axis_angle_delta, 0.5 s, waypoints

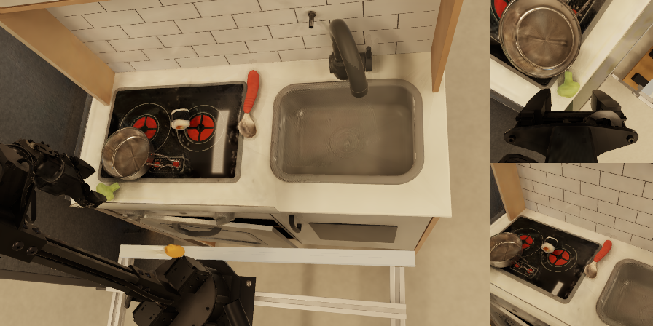R 166 222 128, -2 -1 -100, -82 -58 2, 51. Camera -3 -250 767, 30 28 -91, 8 -96 -27

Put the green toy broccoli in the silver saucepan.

position: 0.1 0.3 -3.9; rotation: 0.09 -0.20 0.98 1.2
